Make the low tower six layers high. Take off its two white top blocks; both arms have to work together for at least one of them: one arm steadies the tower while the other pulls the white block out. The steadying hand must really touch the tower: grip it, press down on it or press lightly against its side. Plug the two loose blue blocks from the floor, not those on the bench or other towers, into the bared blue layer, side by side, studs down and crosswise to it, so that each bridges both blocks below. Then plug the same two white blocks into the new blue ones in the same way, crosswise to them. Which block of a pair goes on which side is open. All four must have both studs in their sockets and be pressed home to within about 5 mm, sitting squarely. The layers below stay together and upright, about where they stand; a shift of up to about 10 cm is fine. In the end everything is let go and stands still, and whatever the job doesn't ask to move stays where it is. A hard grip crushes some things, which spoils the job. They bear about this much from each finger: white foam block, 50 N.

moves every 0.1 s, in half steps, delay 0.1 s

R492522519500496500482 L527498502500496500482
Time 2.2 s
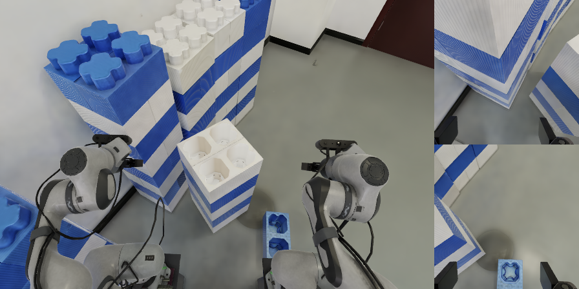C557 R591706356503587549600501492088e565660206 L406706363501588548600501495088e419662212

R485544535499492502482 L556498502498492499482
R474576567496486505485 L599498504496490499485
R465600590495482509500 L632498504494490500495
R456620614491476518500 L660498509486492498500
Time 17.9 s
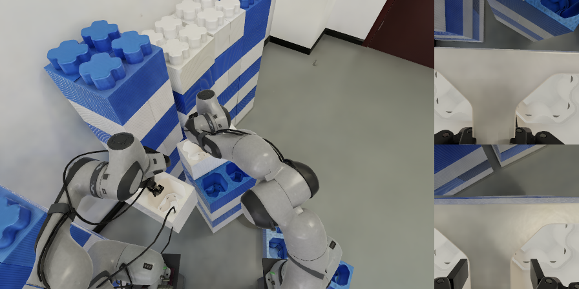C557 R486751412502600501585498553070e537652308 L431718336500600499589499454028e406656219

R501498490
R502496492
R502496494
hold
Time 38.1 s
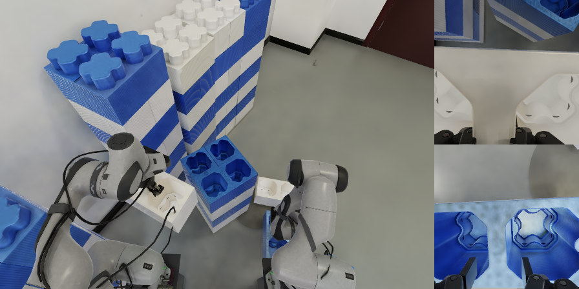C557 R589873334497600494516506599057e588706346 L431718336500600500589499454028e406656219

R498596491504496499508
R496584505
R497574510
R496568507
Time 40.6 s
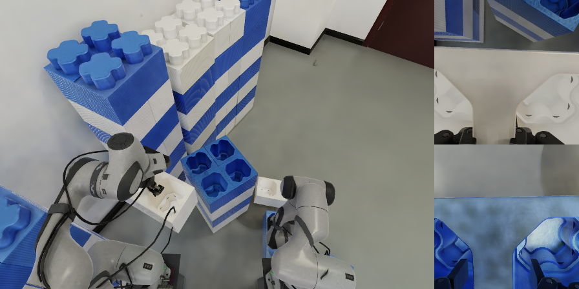C557 R589902331497600496514504599069e589736343 L431718336500600500589499454028e406656219

R500500500500500500460
R502500501500500500460
R502500501500500500460
R502500501498500499460
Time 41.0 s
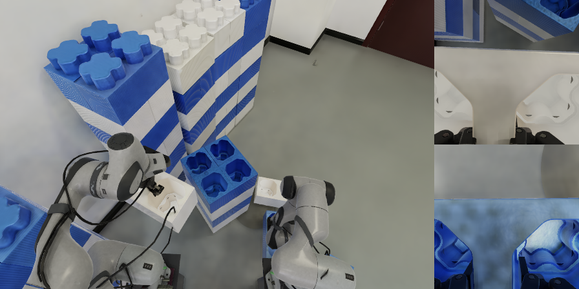C557 R589902331497600496513504599040e589736343 L431718336500600500589499454028e406656219

R504500499498500499465
R504466499498500499471
R504430499498500499471
R501382511498504499471
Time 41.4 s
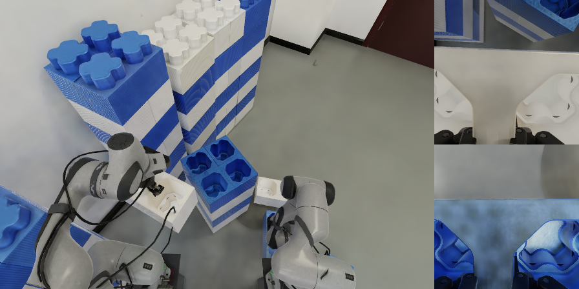C557 R589901331497600496513504599028e589734344 L431718336500600500589499454028e406656219

R499338525500506500490
R491304545500512500490
R484284556498516499490
R474276559496520499490
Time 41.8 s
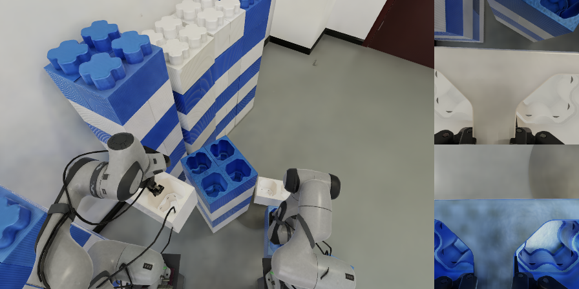C557 R590886337497600497515503599028e590719346 L431718336500600500589499454028e406656219

R464274558496522501490
R456276556496526501490
R453278553496530501490
R452280542496536499490
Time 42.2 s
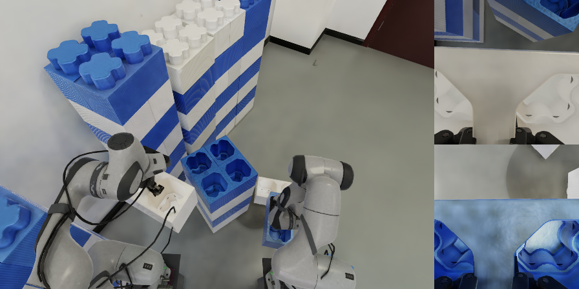C557 R587859350497600498524503597028e587690342 L431718336500600500589499454028e406656219

R450280535498540499490
R448280520499544498490
R446278507499546498490
R448276493499546498490
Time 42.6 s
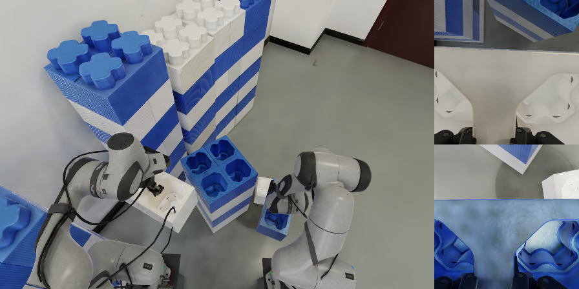C557 R580832359497600497541504591028e582662327 L431718336500600500589499454028e406656219

R448276485501546498490
R453276476502542499490
R456278472502540499490
R459280469504536499490
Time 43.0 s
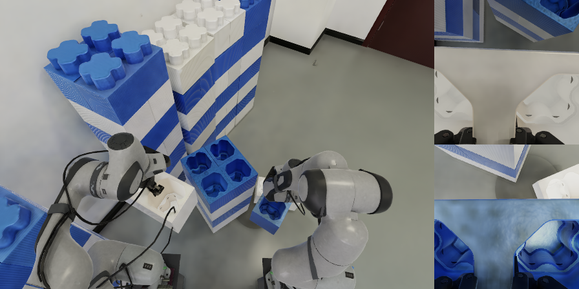C557 R574803361497600496558505581028e574642302 L431718336500600500589499454028e406656219

R461282470504532499490
R459284469506528500490
R458288471506524500490
R452292480506522500490
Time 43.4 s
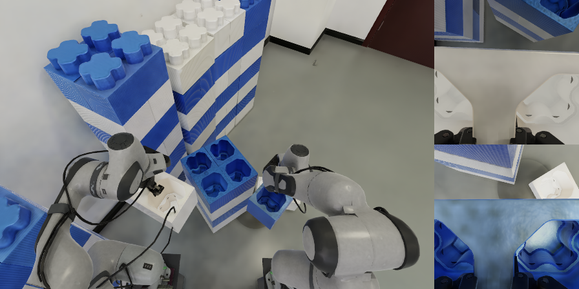C557 R569773360498600496569504572028e568634270 L431718336500600500589499454028e406656219

R445296488506520502490
R429306506506518502490
R415316521505516504490
R388346548503514503490
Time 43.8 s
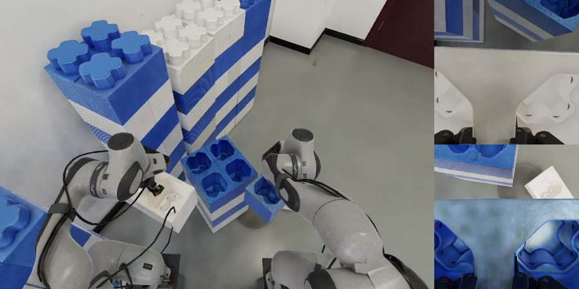C557 R564744359500600499575501566028e564635249 L431718336500600500589499454028e406656219

R366374571501512504490
R346410590499508504490
R334436605496506505490
R327458614494506507490
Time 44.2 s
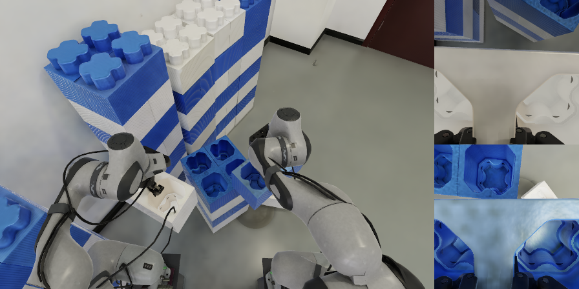C557 R547724368502600503578496563028e563635250 L431718336500600500589499454028e406656219

R325468620492508506490
R327474620493508504490
R328476623493510504490
R330482619494510505490
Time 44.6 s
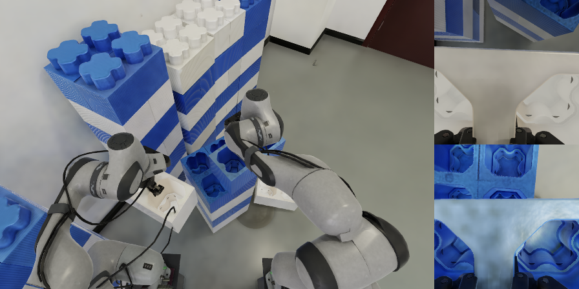C557 R524720384501600502580497560028e562634270 L431718336500600500589499454028e406656219

R328488616494512505490
R342506604495510503490
R353522594495510503490
R390546570494508505490
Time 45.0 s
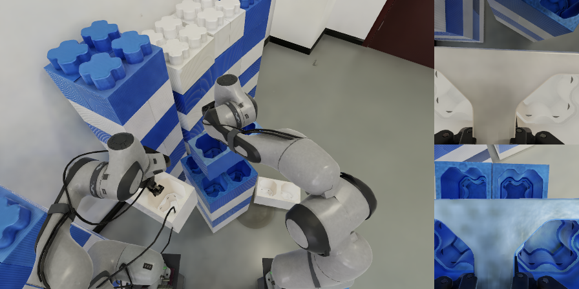C557 R502719399502600503582497557028e560638292 L431718336500600500589499454028e406656219

R419560549494506505490
R452560528494504505490
R468550518
R474526509
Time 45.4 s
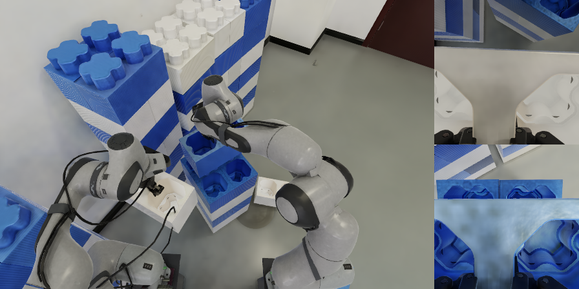C557 R493730406502600499584499554028e557644306 L431718336500600500589499454028e406656219

R476504505
R479492502
R479488502
R479488502
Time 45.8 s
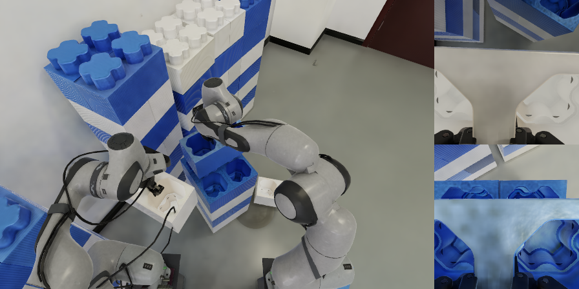C557 R492733406501600498584500554028e557646309 L431718336500600500589499454028e406656219

R479488502
R482490499
R488492499
R494496498
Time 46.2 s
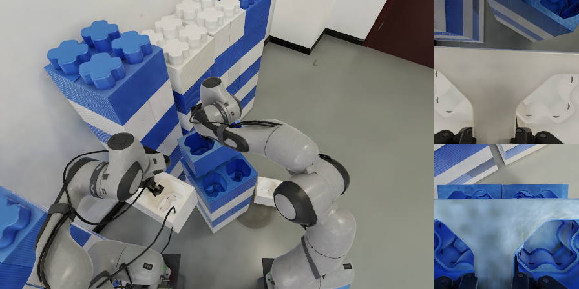C557 R490732407500600500584500554028e557646309 L431718336500600500589499454028e406656219

hold
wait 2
R490502514501500502490
R479504529502500507490
R470510539
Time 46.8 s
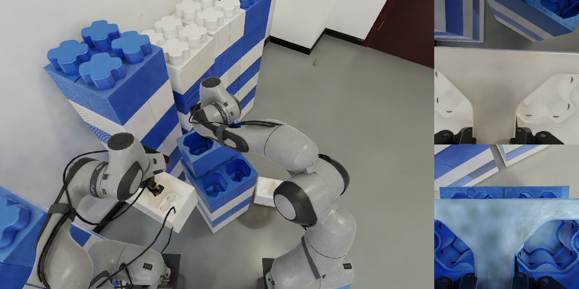C557 R489731407499600501584500554028e556646309 L431718336500600500589499454028e406656219

R464518546
R471526535
R481532523
R492534512
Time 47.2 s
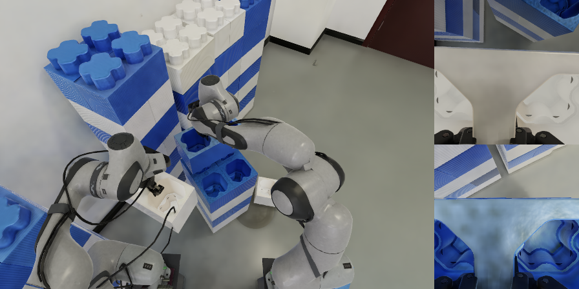C557 R485733411497600501584502554028e556648312 L431718336500600500589499454028e406656219

R498532506
R501532504
R501532502
R503536503
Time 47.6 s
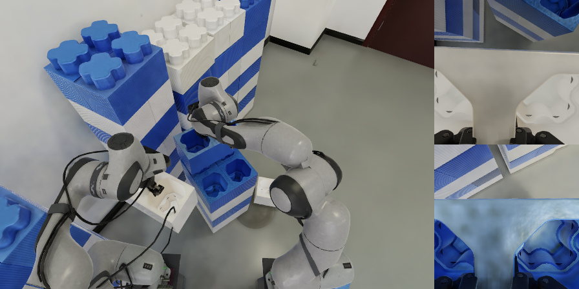C557 R484736412496600501584503554028e555650314 L431718336500600500589499454028e406656219

R504538501
R506538502
R506538502
R506542500
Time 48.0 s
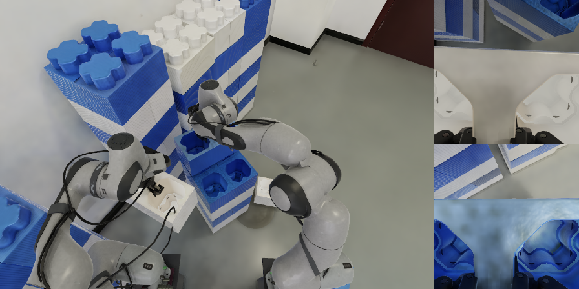C557 R484740412496600500584503554028e555650315 L431718336500600500589499454028e406656219

R507548498
R507554498
R505558497
R505556497
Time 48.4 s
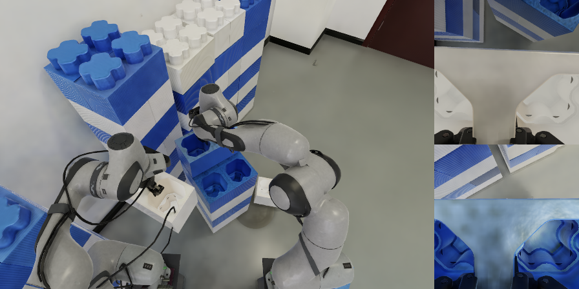C557 R484745412496600501584503554028e555651316 L431718336500600500589499454028e406656219

R504552499
R504538499
R504524499
R504516499
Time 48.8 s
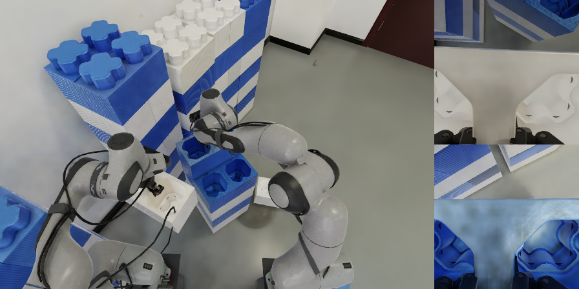C557 R485750412496600500584503554028e555652317 L431718336500600500589499454028e406656219

R502512499
R504512499
R504512499
R504512499
R502510499
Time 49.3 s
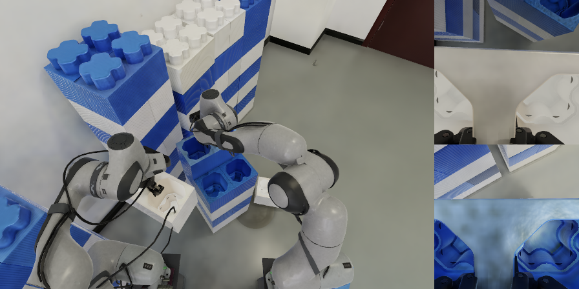C557 R485751412496600501584503554028e555652317 L431718336500600500589499454028e406656219

R502508499
R502508499
R505508497
R505508497
R505502497498500499540
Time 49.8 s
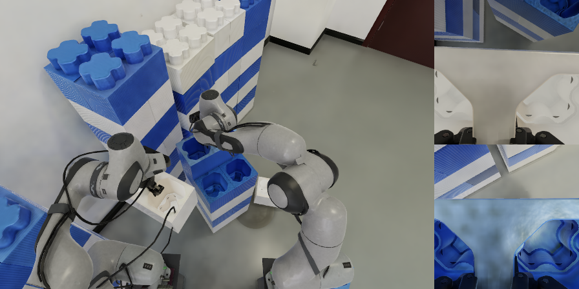C557 R485751412497600501584502554028e555652317 L431718336500600500589499454028e406656219

R505498497498500499540
R505464497499500498540
R502426499500500500532
R511380491500504500522
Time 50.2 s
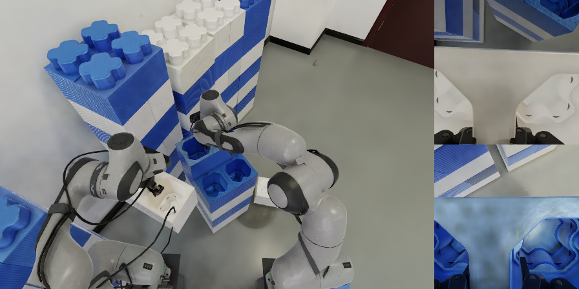C557 R485751412497600501584502554052e555651316 L431718336500600500589499454028e406656219

R523344478498506499513
R566358446496520501500
R607386419494532500500
R645438397494542500500
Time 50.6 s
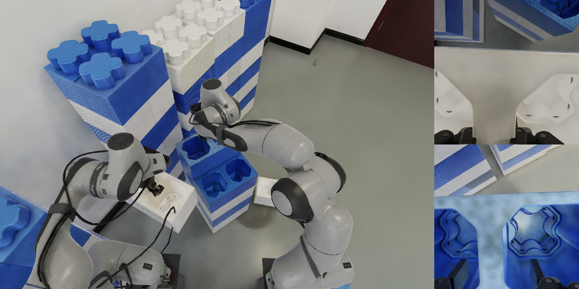C557 R489733411497600504587501549069e556646309 L431718336500600500589499454028e406656219

R667482380494548500500
R670522375494552500500
R666546376498554501500
R658566382499554502500
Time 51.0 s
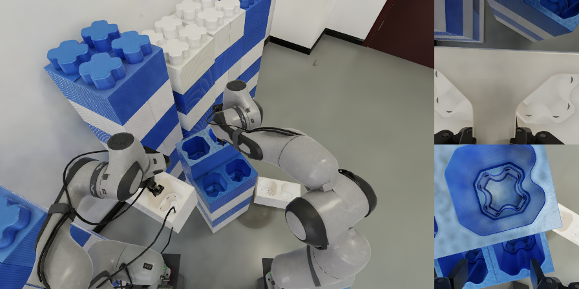C557 R513730400498600501596501528070e562637291 L431718336500600500589499454028e406656219

R650576388499554502500
R644582392501554502500
R640584399501554502500
R636586405501554502500
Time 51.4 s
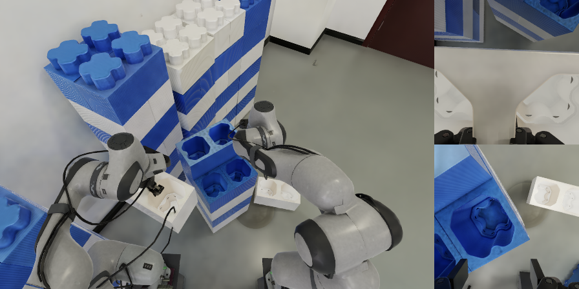C557 R537743386499600501600501501070e564634276 L431718336500600500589499454028e406656219

R635584408501552502500
R634584414501552502500
R633584416501552502500
R632586420501554502500
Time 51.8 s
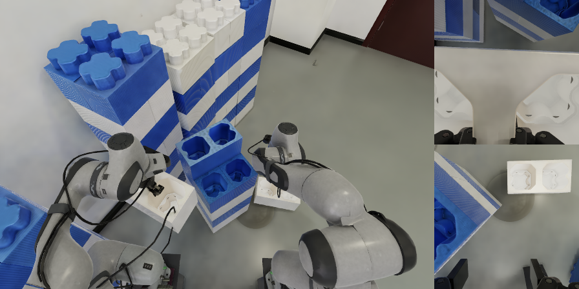C557 R559758374500600501597500474070e565633269 L431718336500600500589499454028e406656219

R631586422501554502500
R633588424501554502500
R632590428499554502500
R633594431499552502500
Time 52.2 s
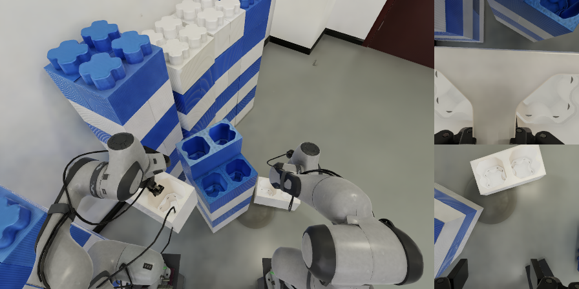C557 R581772362500600502586501449070e567633269 L431718336500600500589499454028e406656219

R634598433498552501500
R636602434496552501500
R636606436496552501500
R634610433496552501500
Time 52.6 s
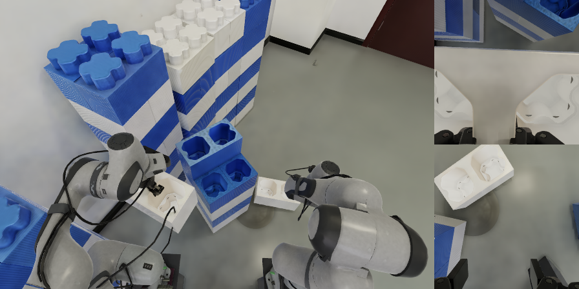C557 R601786351500600503569502427070e573634277 L431718336500600500589499454028e406656219

R633612431496552501500
R631616424496550501500
R628618421495550503500
R623620415497552503500
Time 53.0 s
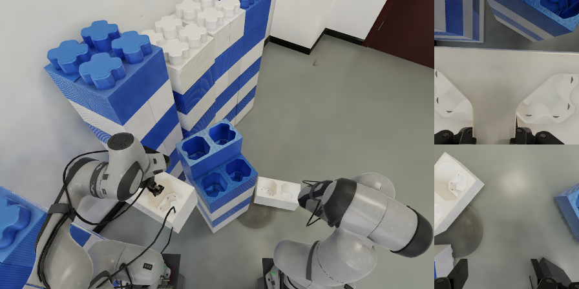C557 R621801338502600502547501412070e586638290 L431718336500600500589499454028e406656219

R620622412496550505500
R609624405498548506500
R602626403498548506500
R591628397501548504500
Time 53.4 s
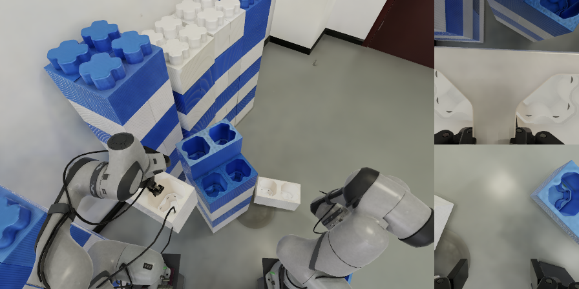C557 R638816321502600500521500402070e606648297 L431718336500600500589499454028e406656219

R584628393503548505500
R573630388503548505500
R567632384503548505500
R557634383505548506500
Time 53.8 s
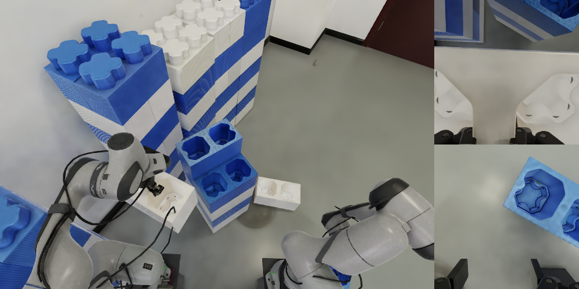C557 R650832300502600498494498400070e627663292 L431718336500600500589499454028e406656219

R551636384505546504500
R538640386505546504500
R531644386506544502500
R520648404506540502500
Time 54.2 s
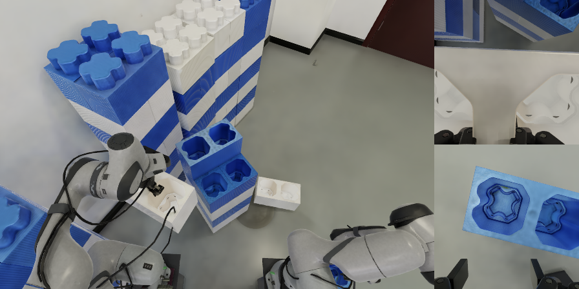C557 R656849278500600497469497405070e642679279 L431718336500600500589499454028e406656219

R512652416508534500500
R509648448508524500500
R508644473508518500500
R511628499506510500500
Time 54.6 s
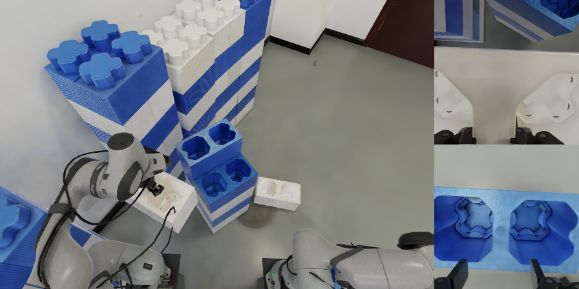C557 R656867262499600497453497412070e650698265 L431718336500600500589499454028e406656219

R514614517506504500500
R515580525507500498500
R516552523507500498500
R517530522506500500500
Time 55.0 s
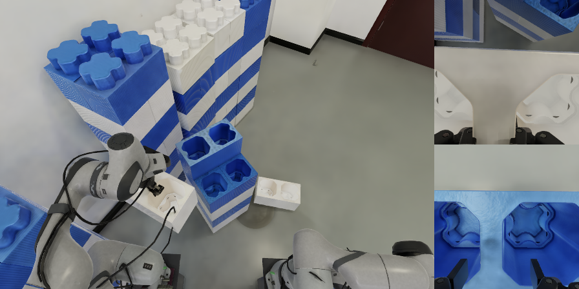C557 R656881260499600498450498413070e651712261 L431718336500600500589499454028e406656219

R515516521
R513512520
R508510521506500502500
R503510518
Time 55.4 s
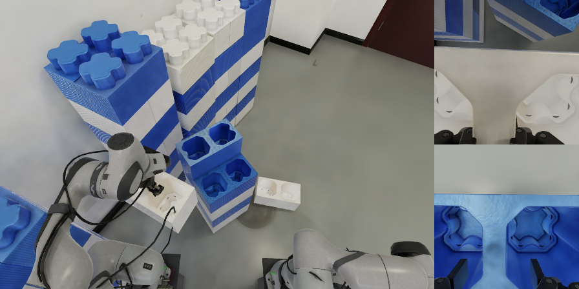C557 R658882261501600498450499413070e651714261 L431718336500600500589499454028e406656219

R499510510
R497508503
R498504499
hold
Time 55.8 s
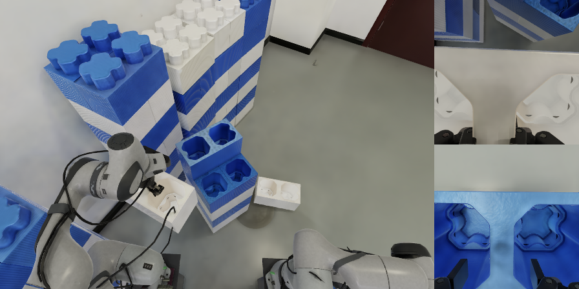C557 R658884263500600500450500413070e651715260 L431718336500600500589499454028e406656219

hold
hold
hold
hold
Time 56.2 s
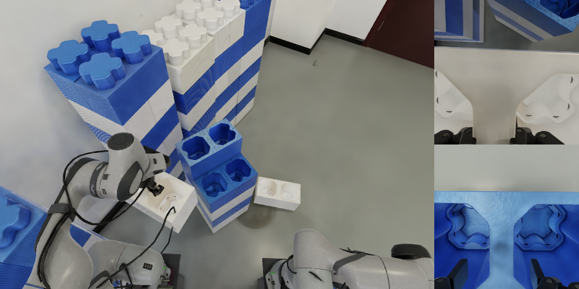C557 R658884263499600501450500413070e651715260 L431718336500600500589499454028e406656219

hold
hold
R501516496
R506536493500504500500
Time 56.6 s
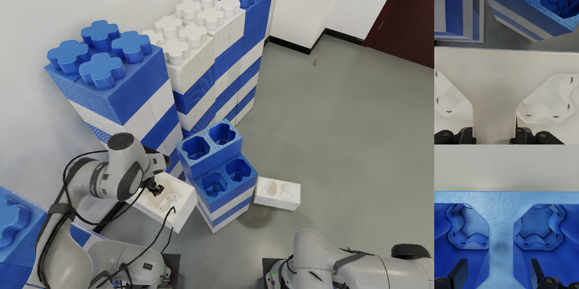C557 R658884263499600500450500414070e651716260 L431718336500600500589499454028e406656219

R506552493
R506564493
R504570495
R504572495
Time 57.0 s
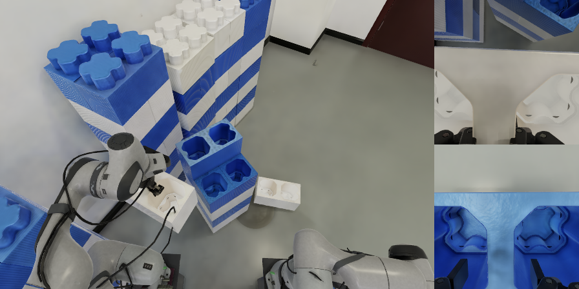C557 R658889263499600501449500414070e651720260 L431718336500600500589499454028e406656219

R504574493
R504572493
R504554493
R505536491
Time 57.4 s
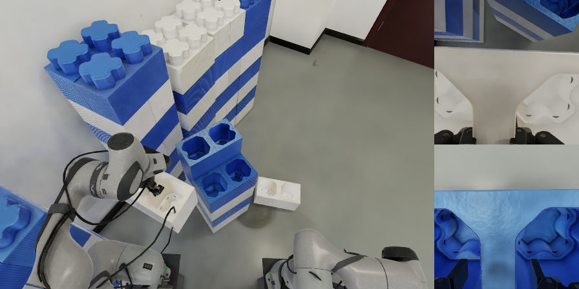C557 R658898263499600501448500414070e650728260 L431718336500600500589499454028e406656219

R507520492
R507510492
R505506491
R502506492
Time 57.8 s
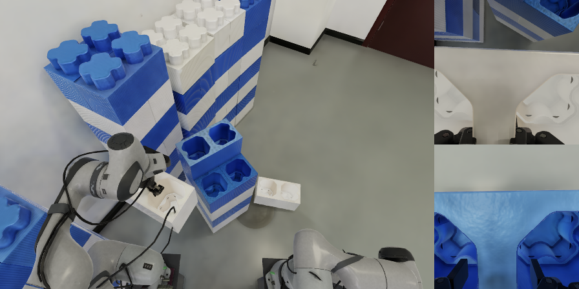C557 R658901263499600501448500415070e650732260 L431718336500600500589499454028e406656219

R500506492
R498504493
R499502496
R498502499
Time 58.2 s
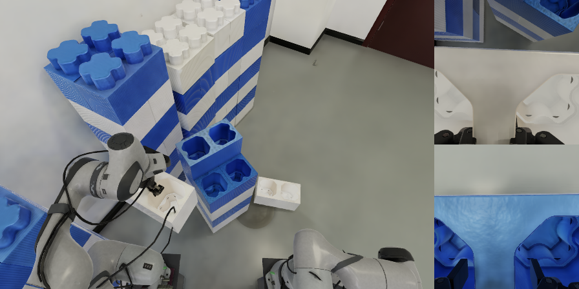C557 R659902262499600500448500415070e649732260 L431718336500600500589499454028e406656219

hold
hold
hold
R500498500500500500460
R501498498500500500460
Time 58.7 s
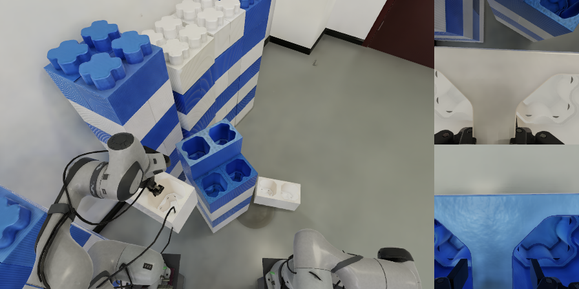C557 R658902262499600500448500414068e649733260 L431718336500600500589499454028e406656219

R500498500500500500460
R500498500500500500460
R500498500500500500460
R500498500500500500465
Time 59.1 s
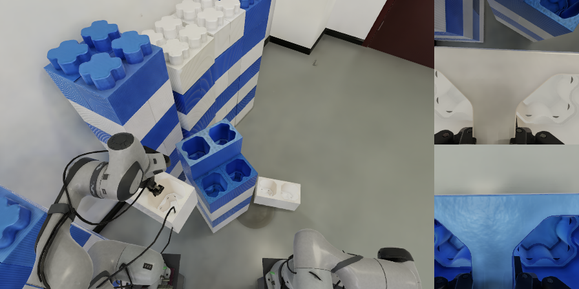C557 R658902262499600500448500414032e649733260 L431718336500600500589499454028e406656219

R500466500500500500472
R500432500500500500472
R500386513500494500472
R503346526500488500490
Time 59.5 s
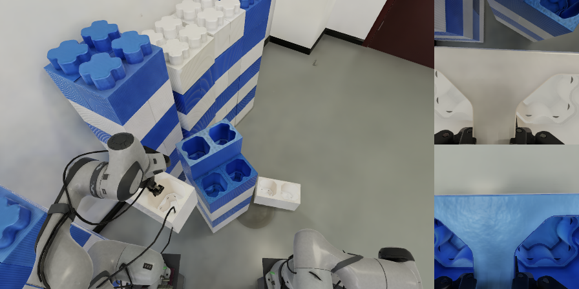C557 R659900262499600500448500414028e650730260 L431718336500600500589499454028e406656219

R500318556500478500490
R496304584500468500490
R483304608498458499490
R473308619498452501490
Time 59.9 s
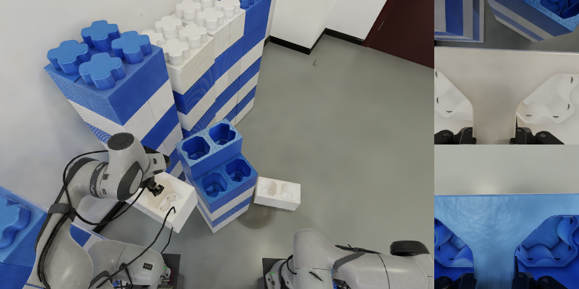C557 R662881269500600501458502409028e651712264 L431718336500600500589499454028e406656219

R459316624498448501490
R454320622497448503490
R447324616497446503490
R444326613495446503490
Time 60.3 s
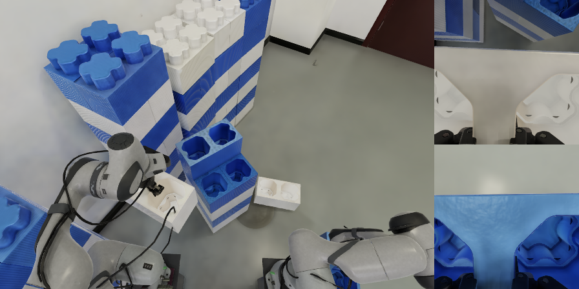C557 R659859289501600502484502401028e646689281 L431718336500600500589499454028e406656219

R437328609496444501490
R434328606496442501490
R427328599498442499490
R425328593498442499490
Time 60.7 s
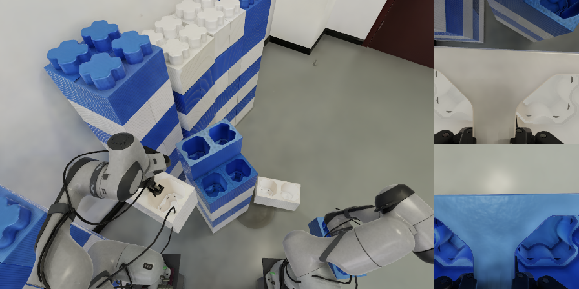C557 R652838308499600501513501401028e631669294 L431718336500600500589499454028e406656219

R420328587499440498490
R417328582499438498490
R412328580499436498490
R406328579501436498490
